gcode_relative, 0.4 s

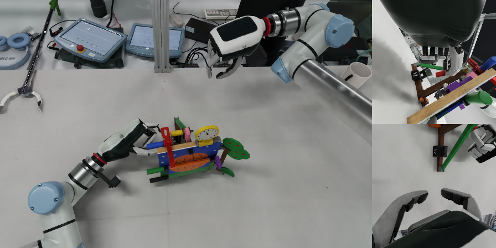R 721 -157 225, -22 38 -90, -15 90 42, 25, tips 25 110 203, 29 147 205, 11 102 144, -14 105 142, -31 108 141. L 538 0 125, -20 -98 -8, 96 -21 18, 13, tips -27 106 206, -30 133 209, -15 98 148, 10 103 143, 26 109 141. Camera 189 -13 804, 52 -6 -85, -5 -100 4

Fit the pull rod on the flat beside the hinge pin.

T1 G91 G1 X0.0 Y0.0 Z0.0 A0.0 B0.0 C0.0 S30.5
T2 G91 G1 X-0.1 Y1.6 Z0.7 A-0.5 B-0.1 C-2.0 S0.0
